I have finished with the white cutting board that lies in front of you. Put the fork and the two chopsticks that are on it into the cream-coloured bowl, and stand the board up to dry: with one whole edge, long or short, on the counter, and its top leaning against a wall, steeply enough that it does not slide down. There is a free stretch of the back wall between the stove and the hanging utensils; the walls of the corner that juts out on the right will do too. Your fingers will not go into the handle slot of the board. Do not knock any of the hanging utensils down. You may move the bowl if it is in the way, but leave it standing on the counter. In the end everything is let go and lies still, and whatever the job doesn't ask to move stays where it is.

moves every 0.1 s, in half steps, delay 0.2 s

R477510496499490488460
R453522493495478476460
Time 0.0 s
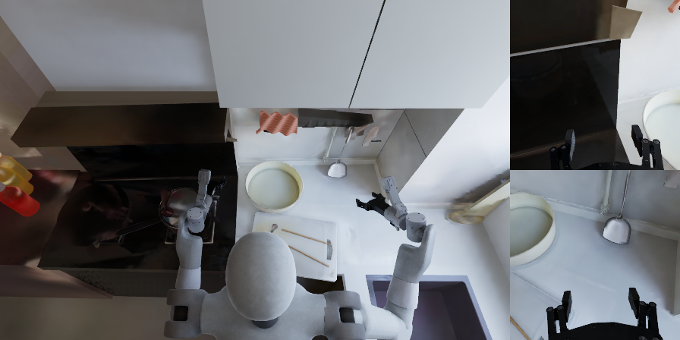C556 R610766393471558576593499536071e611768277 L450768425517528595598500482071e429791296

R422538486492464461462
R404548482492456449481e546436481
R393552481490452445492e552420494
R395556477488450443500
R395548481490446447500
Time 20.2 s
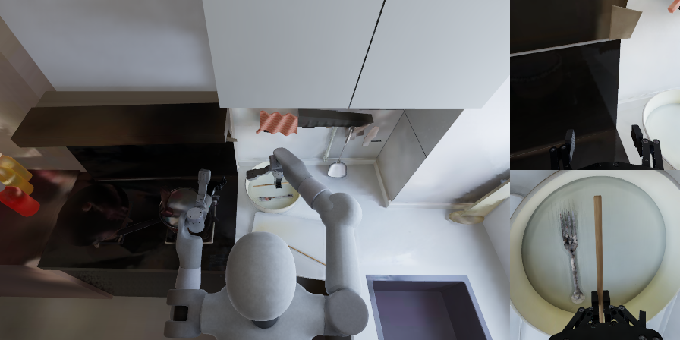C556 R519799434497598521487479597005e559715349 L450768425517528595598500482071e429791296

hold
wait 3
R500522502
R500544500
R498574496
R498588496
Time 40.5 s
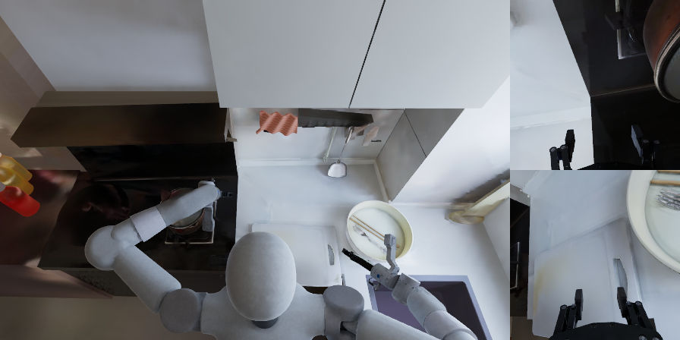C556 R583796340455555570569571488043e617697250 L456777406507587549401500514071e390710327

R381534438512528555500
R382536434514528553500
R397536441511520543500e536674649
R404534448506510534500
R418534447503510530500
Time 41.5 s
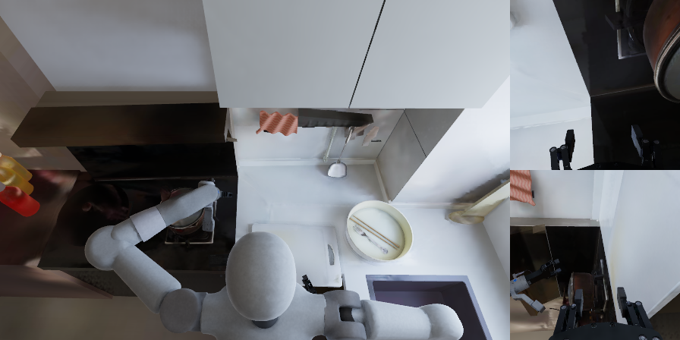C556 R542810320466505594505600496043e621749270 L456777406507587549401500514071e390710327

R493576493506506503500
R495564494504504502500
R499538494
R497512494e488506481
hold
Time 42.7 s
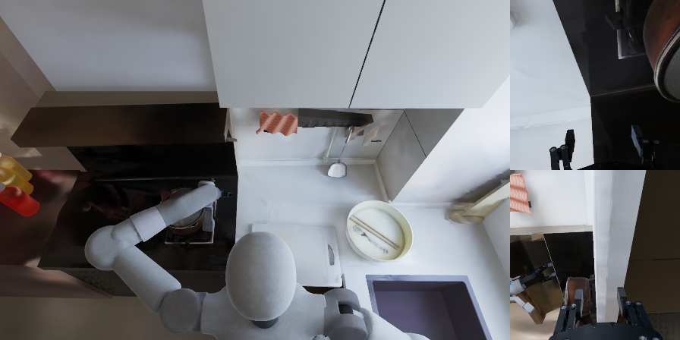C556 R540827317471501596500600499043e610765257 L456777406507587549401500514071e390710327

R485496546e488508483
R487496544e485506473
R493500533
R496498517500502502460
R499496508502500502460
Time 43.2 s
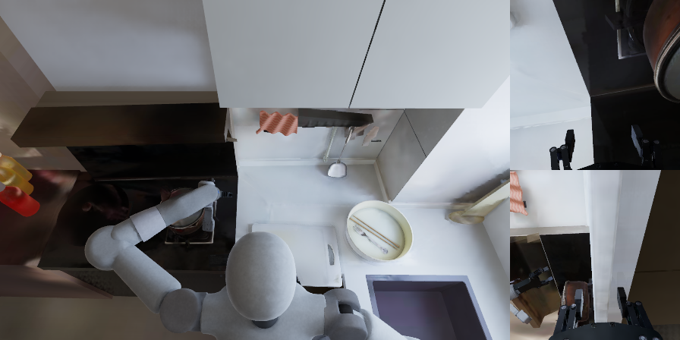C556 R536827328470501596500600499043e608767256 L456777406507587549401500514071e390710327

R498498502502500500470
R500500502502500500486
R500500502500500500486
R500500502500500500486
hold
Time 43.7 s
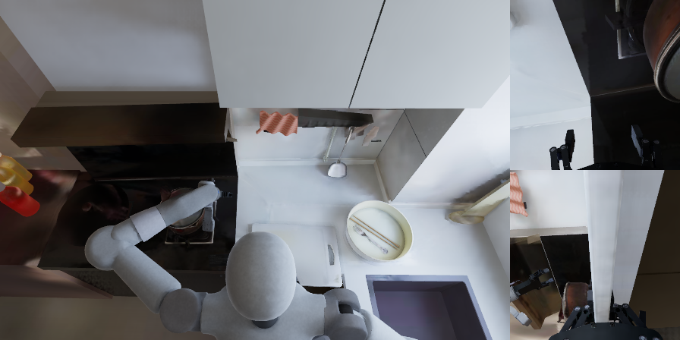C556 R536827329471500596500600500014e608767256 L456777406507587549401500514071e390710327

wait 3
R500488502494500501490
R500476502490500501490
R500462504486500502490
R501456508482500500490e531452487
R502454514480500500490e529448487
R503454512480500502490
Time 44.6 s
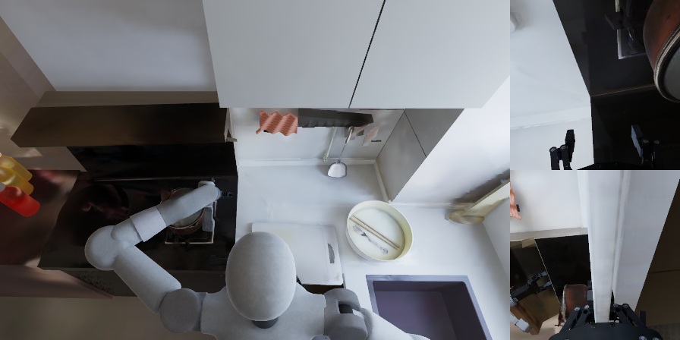C556 R535821331470510595500599489015e613762257 L456777406507587549401500514071e390710327

R499464524486500502490
R496472537490500501490
R489480568494502501490
R484486592e485530506
R480484611e474546505
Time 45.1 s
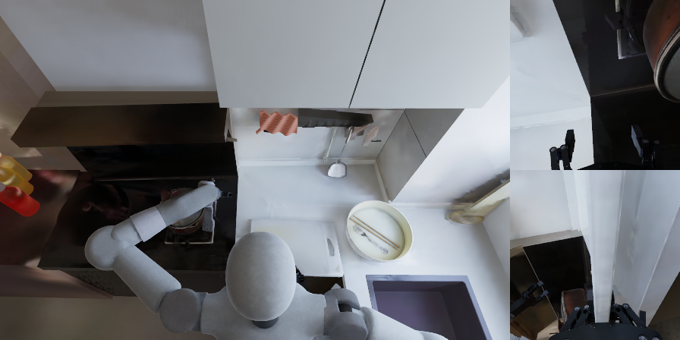C556 R534815342470523593500597475016e616757260 L456777406507587549401500514071e390710327

R478484611500502502490
R478482613
R476478615502502502490
R476476617500502502490e458558537
R476476617e452558539
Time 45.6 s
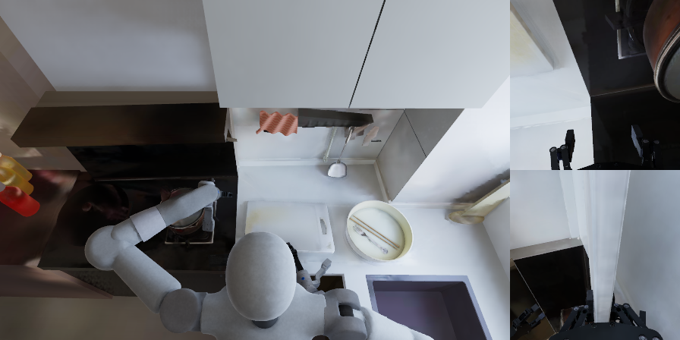C556 R529814366471526592500596473016e611766266 L456777406507587549401500514071e390710327

R484478592502504504490
R487480570
R492486537
R496490515
R498494504
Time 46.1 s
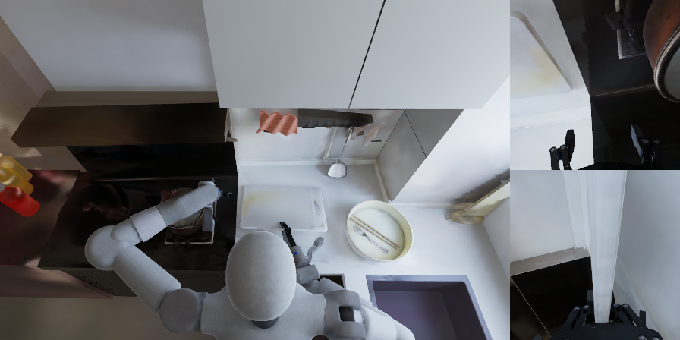C556 R525811386472526592498596472015e604776273 L456777406507587549401500514071e390710327

R498494502
R498494502
R498494500
R498494500
R500494500
R500496500
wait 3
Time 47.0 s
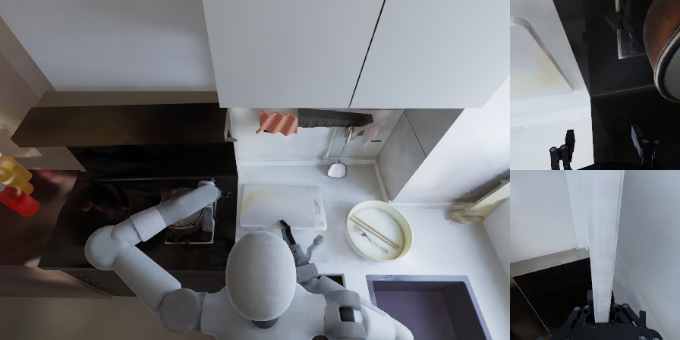C556 R525811387472526593498596473014e603776275 L456777406507587549401500514071e390710327

R499474512486500500490
R499450526474500501490
R501424548468498501490
R503414562462498502490e485504582
R505406580464500502484e463512601
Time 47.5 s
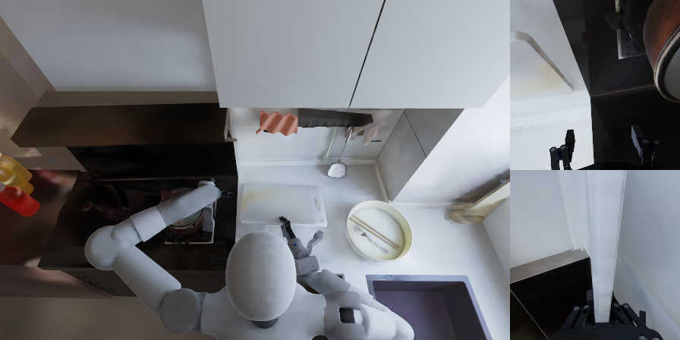C556 R524802392471546584498587452017e602775286 L456777406507587549401500514071e390710327

R502412588466500504484
R500420597468500503484
R501428602470500503490e436472634
R499434607470498503490e425462627
R495442605470500503490
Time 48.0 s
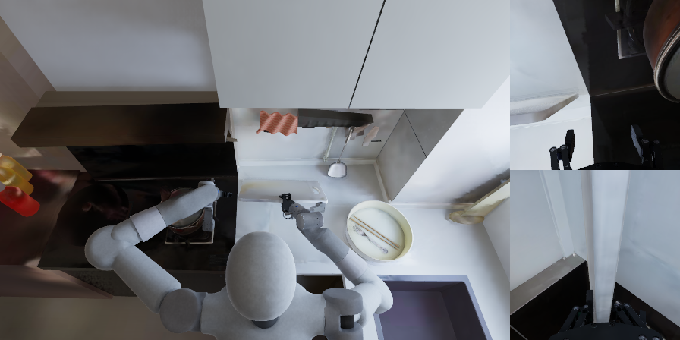C556 R525786410469569566498569427016e594770311 L456777406507587549401500514071e390710327

R494448595470500501490
R498452589470498501490
R500458572480500500490
R507462562492502499490
R504466554506500499507
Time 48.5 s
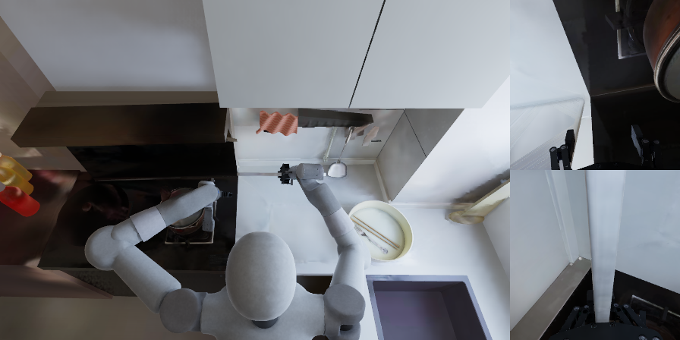C556 R524774433467582547498549413014e581755336 L456777406507587549401500514071e390710327

R504460558520502500507
R500456560536500500515
R504474556542500497511e480552482
R505490548542500497514e473570473
R495502543541500504509
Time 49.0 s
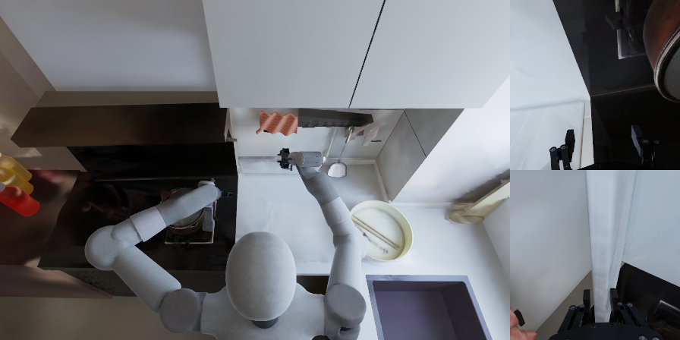C556 R526763449469569565499568427029e577751339 L456777406507587549401500514071e390710327

R498508540540500502510
R502512538538500498506
R503518532530500497505e481542476
R505522526524500497500e478536480
R498524520520500502500
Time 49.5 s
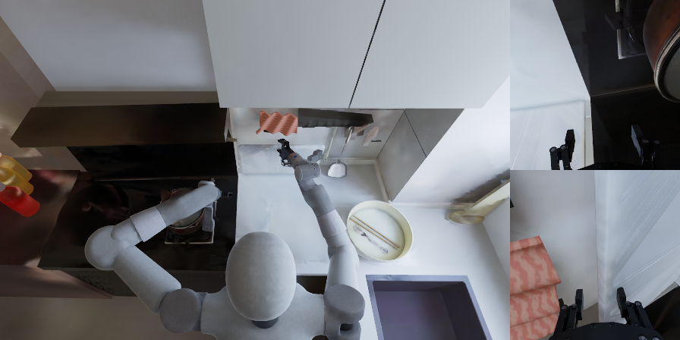C556 R525759462468535588499593462043e574763333 L456777406507587549401500514071e390710327

R502524518516500500500
R502524516514500498500
R502522514514500498500
R499524512514500498500
R502524514514500498500
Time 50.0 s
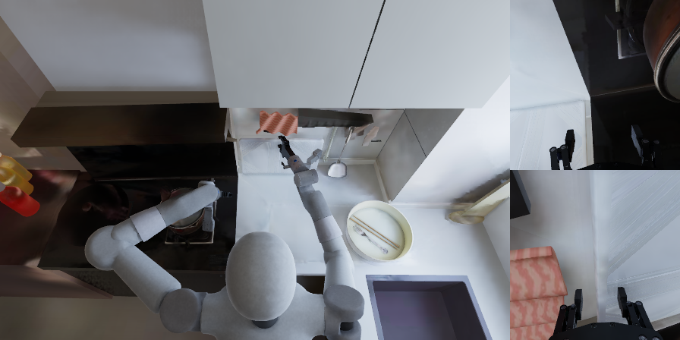C556 R525759466468519593498598479044e571767331 L456777406507587549401500514071e390710327

R500524516510500497495
R502524518508502497495
R499516510
R498514504
R500512500
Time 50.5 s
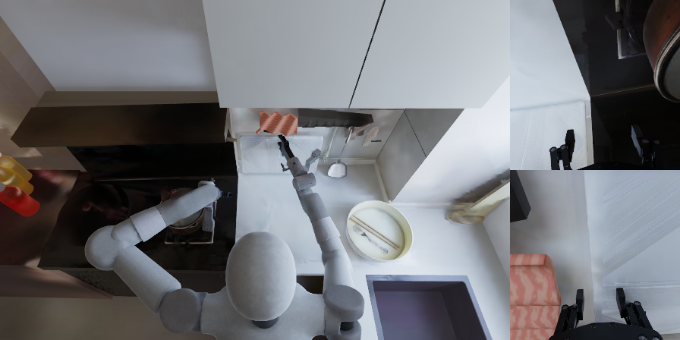C556 R526761470469508595499600491040e570768331 L456777406507587549401500514071e390710327

R500512500
R500512500
R502512500
R502510500
R500508500
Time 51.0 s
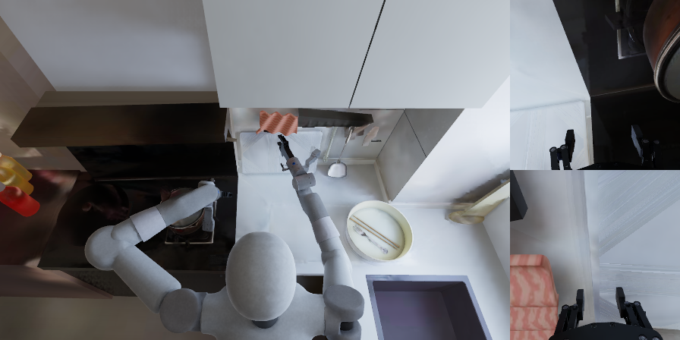C556 R525762470469509595499600491040e569768331 L456777406507587549401500514071e390710327

R500504500
hold
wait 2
R508502477
R515504456
R530512426
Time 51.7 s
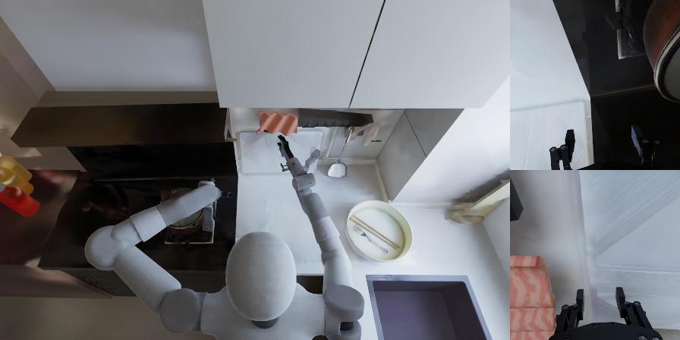C556 R525762468468509594500600490040e571770328 L456777406507587549401500514071e390710327

R536514406
R539518397
R539518399
R530516422e526530427
R522516445e512522446
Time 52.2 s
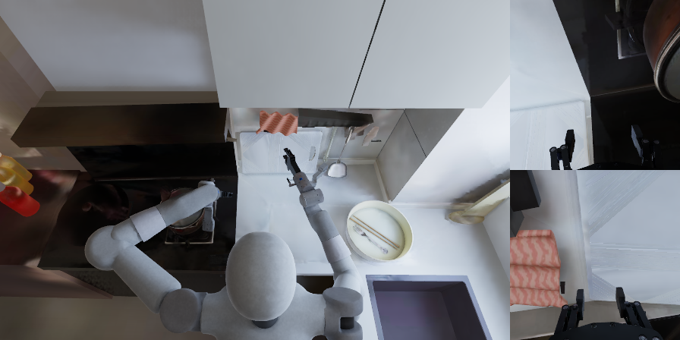C556 R533763446469509595500600491040e581778314 L456777406507587549401500514071e390710327

R509508473
R505506491
hold
hold
hold
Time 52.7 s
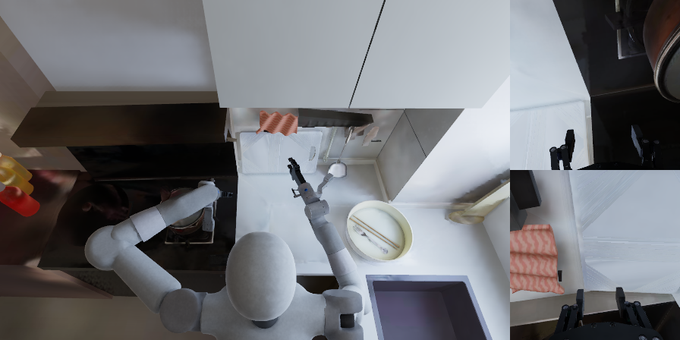C556 R535766439469510595500599490040e584782305 L456777406507587549401500514071e390710327

hold
hold
hold
hold
hold
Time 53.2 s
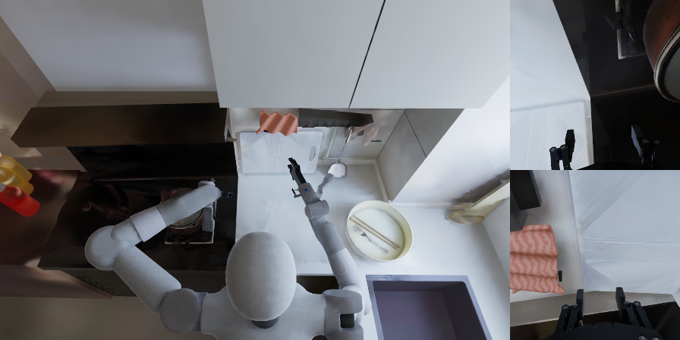C556 R536765439469510595500599490040e584782305 L456777406507587549401500514071e390710327

hold
hold
hold
hold
hold
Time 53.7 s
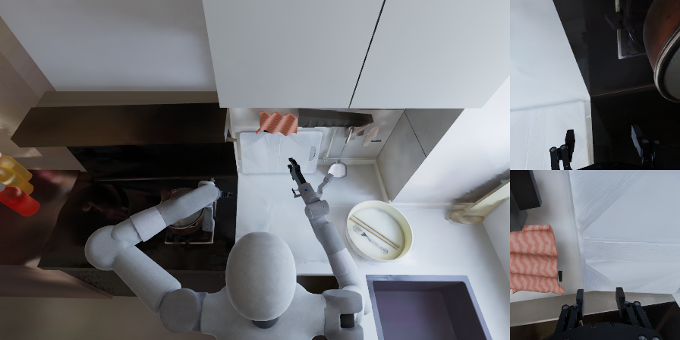C556 R536765439469510595500599490040e584782305 L456777406507587549401500514071e390710327

done
